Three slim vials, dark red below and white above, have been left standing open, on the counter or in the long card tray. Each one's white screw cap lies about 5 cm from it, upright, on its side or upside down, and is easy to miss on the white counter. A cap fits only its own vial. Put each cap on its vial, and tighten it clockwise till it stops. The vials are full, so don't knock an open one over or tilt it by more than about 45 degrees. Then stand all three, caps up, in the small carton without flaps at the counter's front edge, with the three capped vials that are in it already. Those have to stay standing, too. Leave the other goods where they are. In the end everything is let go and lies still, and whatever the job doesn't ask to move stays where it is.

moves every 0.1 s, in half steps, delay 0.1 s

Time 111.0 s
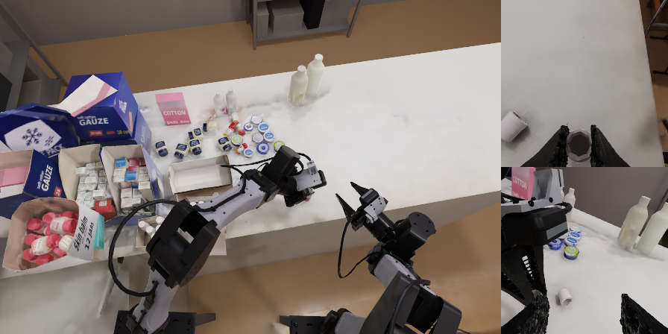C564 R562680323445512583579474556049 L546703330573568511518497402017

R475500502500494500500 L467380531503496492500
R449500504500484500500 L451366555508492487500
R415498503500472500500 L417376564508488485500
R387498501500464500500 L395386561506488487500
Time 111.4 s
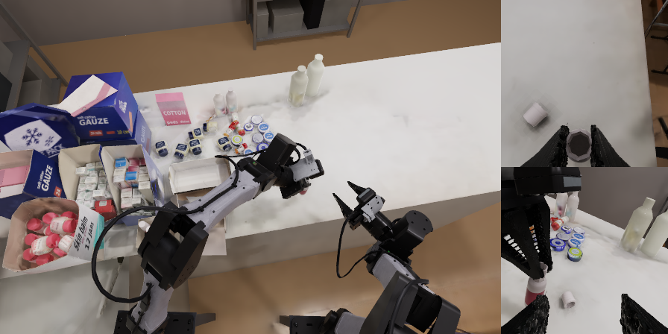C564 R560680324444512582578474558049 L542695334571569513521496402017

R369494494500458500500 L386384541509498481500
R362490489502456500500 L389384523514508476500
R371486482504458499500 L400386480523526467500
R382482478506462499500 L412392444530540460500
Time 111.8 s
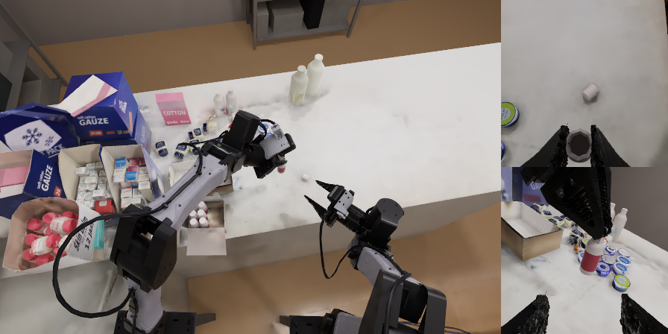C564 R537680323424512564560474576049 L521679346575563522530497405017

R403482475506468499500 L432408404535554457500
R413484472504470499500 L449412387542560452500
R433484475504476499500 L465426385542556454500
R443486477504480501500 L474438393541550458500
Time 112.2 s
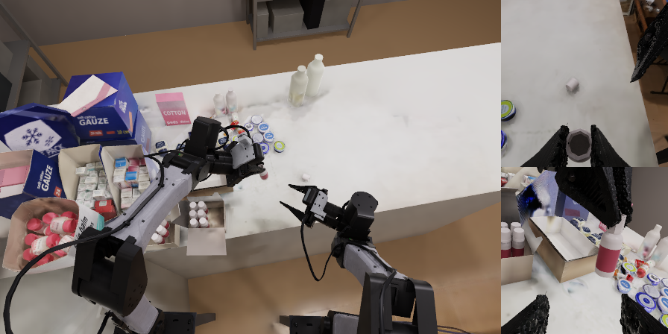C564 R521679319413512548544473586049 L508672333587549512513502401017

R463500480500488500500 L485452415535538467500
R476510482496492501500 L490464432530528474500
R488510486 L493482454519520483500
R492510489 L494498473510514487500
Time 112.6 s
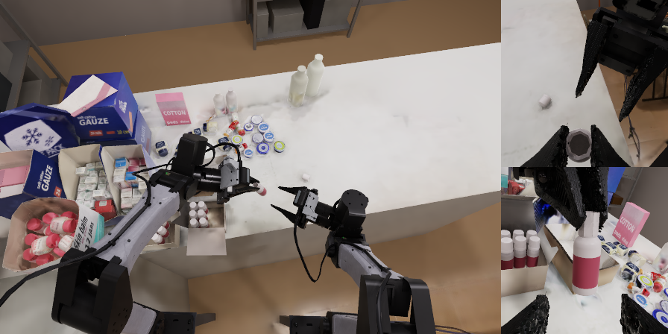C564 R516679317410512543539473588049 L505671321593538503499510401017

R492510489 L496494485508510489500
R492510489 L495492491507508491500
R492510489 L497488493507506491500
R492510489 L497486495507506491500
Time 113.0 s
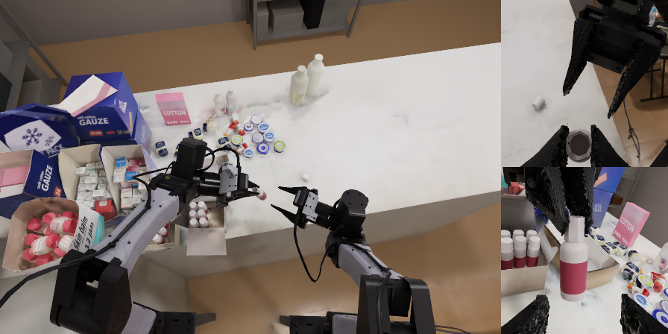C564 R516679317410512543539473588049 L505672319593537501496512401017

R494510489 L497486493505506491500
R495508493 L497486493505506491500
R498504498 L497488493505504493500
L499490496503504494500
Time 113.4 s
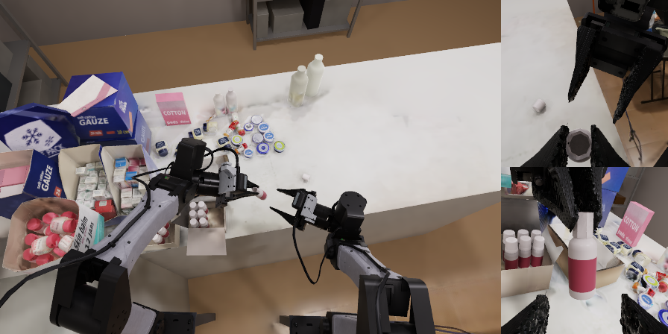C564 R515680316410512542538474589049 L505671319594535500495513401017

L499490496
L500490498
L500492500
L500494500
